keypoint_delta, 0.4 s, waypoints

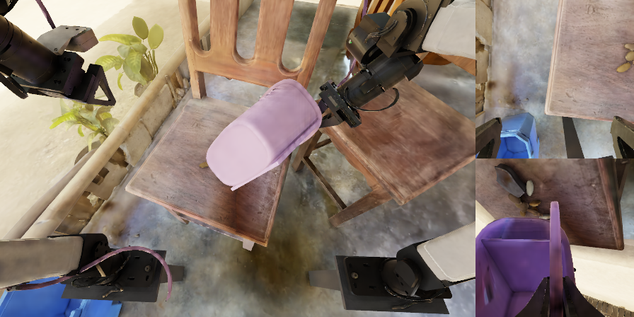R 151 341 285, -64 76 -11, 61 41 -67, 8. L -294 259 298, 8 94 32, 97 0 -24, 80. Camera 1034, -2 86 51, 100 2 0

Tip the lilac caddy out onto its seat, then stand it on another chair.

R587442462589534606585529624 L500500500504500499496500501
